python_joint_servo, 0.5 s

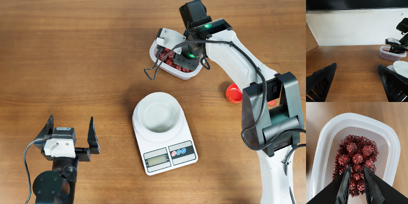R joints 21 131 105 -44 -9 -49, 481 -36 52, 26 27 -93, 93 -33 16, 23. L joints -2 0 0 -5 -1 2, 244 240 171, 99 -1 -10, -2 -100 -2, 95. Camera 29 35 897, 34 1 -94, 0 -100 -1
right.servo_j([0.364, 2.286, 1.831, -0.769, -0.158, -0.859])
right.gripper.move(0.023)
left.servo_j([-0.034, 0.003, 0.000, -0.085, -0.016, 0.039])
left.gripper.move(0.095)

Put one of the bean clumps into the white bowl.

right.servo_j([0.374, 2.156, 1.830, -0.816, -0.155, -0.851])
right.gripper.move(0.022)
